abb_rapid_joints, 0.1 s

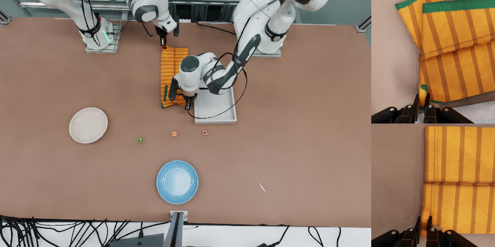R joints 33 19 45 -149 -44 158 27, 24 -111 20, 0 1 -100, 100 2 0, 12. L joints -34 38 -15 -105 17 142 38, 421 44 21, 1 0 -100, -99 16 -1, 12. Camera 838 24 930, -32 0 -95, -2 100 1
T_ROB_R: MoveAbsJ [33.2,19.1,45.5,-149.4,-44.2,157.9,27.5], vmax, fine, tool0;
T_ROB_R: g_MoveTo 12.5;
T_ROB_L: MoveAbsJ [-34.0,38.5,-15.0,-105.5,17.4,141.5,38.4], vmax, fine, tool0;
T_ROB_L: g_MoveTo 12.0;

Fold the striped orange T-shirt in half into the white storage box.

T_ROB_R: MoveAbsJ [32.7,19.4,45.6,-149.7,-43.8,157.9,26.8], vmax, fine, tool0;
T_ROB_R: g_MoveTo 0.4;
T_ROB_L: MoveAbsJ [-33.8,38.5,-15.3,-105.6,17.0,141.4,38.8], vmax, fine, tool0;
T_ROB_L: g_MoveTo 0.0;
